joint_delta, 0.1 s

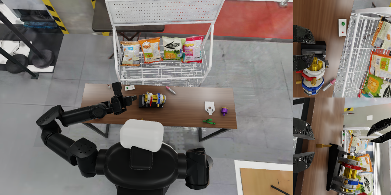R joints 167 -154 -82 -88 -17 -27 -78, 254 20 37, 96 21 -18, 21 -98 1, 29. L joints -58 61 -77 -135 128 -1 62, 424 95 186, 50 -27 -82, 6 -94 35, 20. Camera 4 -26 1327, 35 2 -94, 5 -100 -1

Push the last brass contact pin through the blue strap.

R492498499507485491516501 L500500500500500500500501
